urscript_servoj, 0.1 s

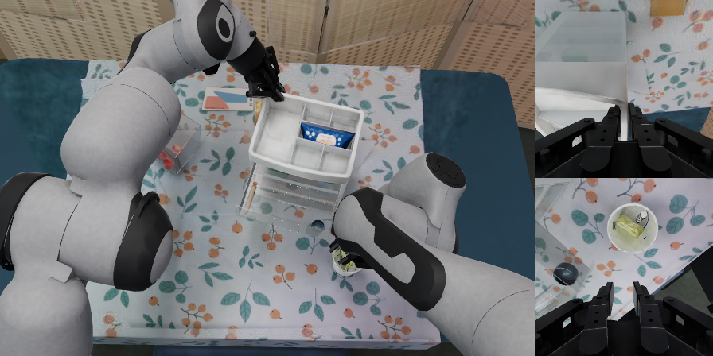R joints 38 -18 -38 -155 11 133 -3, 359 -185 177, -13 33 -93, -76 -63 -12, 23. L joints -18 36 6 -79 -40 110 -121, 679 -32 252, -10 -54 -84, 98 -19 0, 8. Camera 59 -50 1142, 42 2 -91, 8 -100 1
servoj([0.6617, -0.3190, -0.6717, -2.7129, 0.1988, 2.3178, -0.0457]) # right
rq_move(186) # right
servoj([-0.3133, 0.6214, 0.1084, -1.3793, -0.6916, 1.9285, -2.1147]) # left
rq_move(230) # left

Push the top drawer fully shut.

servoj([0.6329, -0.4024, -0.5590, -2.8021, 0.0559, 2.3970, 0.0250]) # right
rq_move(209) # right
rq_move(254) # left
